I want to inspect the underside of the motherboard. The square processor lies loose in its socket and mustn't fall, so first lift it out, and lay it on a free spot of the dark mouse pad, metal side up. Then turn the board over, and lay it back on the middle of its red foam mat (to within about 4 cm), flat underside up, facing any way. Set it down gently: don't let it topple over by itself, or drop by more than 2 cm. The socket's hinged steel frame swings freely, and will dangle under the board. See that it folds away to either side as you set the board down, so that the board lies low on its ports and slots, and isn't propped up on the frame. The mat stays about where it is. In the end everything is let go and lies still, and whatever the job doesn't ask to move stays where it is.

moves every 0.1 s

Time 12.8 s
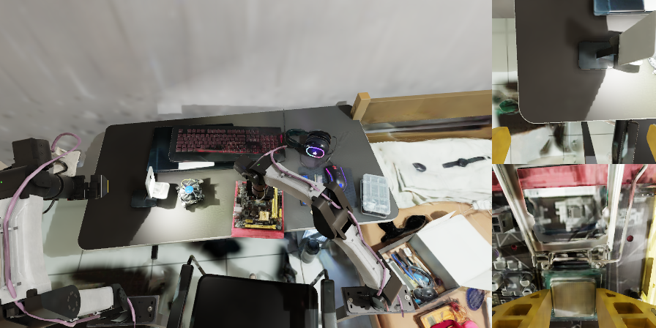C556 R511743369503599511600498493031 L384671344495589545600501508094

R499491501501500501500
R499478502503500503500
R498465504505500505500
R512456503504500504500
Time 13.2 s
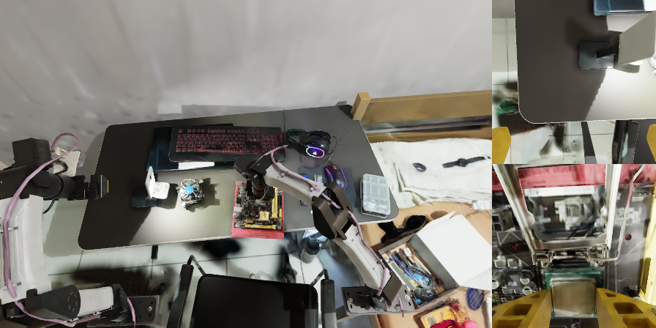C556 R511741369503599511600498493031 L384671344495589545600501508094

R526448502503500503500
R539453499501499501500
R547464500499499499500
R550476499497498497500
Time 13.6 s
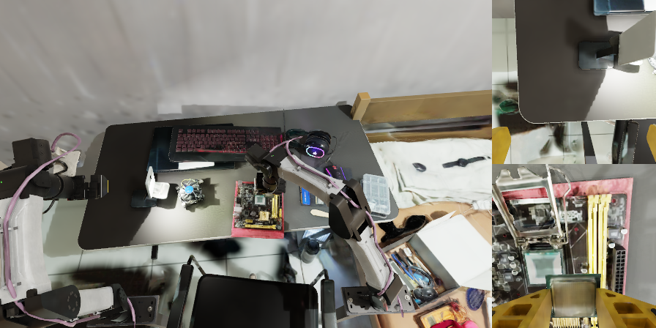C556 R521730370502599512600499492031 L384671344495589545600501508094

R534486498498498498500
R532490497499497499500
R534491497500497500500
R541489499501497501500
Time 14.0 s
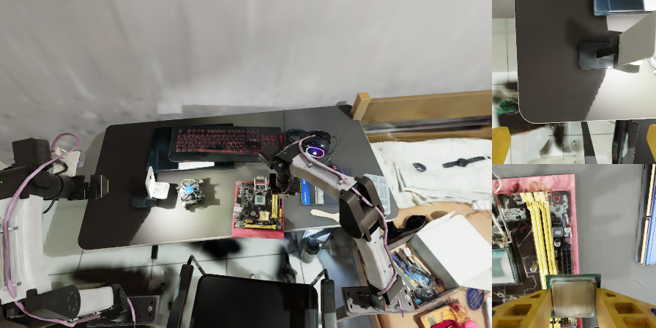C556 R534730368507600506600493493031 L384671344495589545600501508094

R530486504503497503500
R530487507504497504500
R530490506504497504500
R537493503503496503500
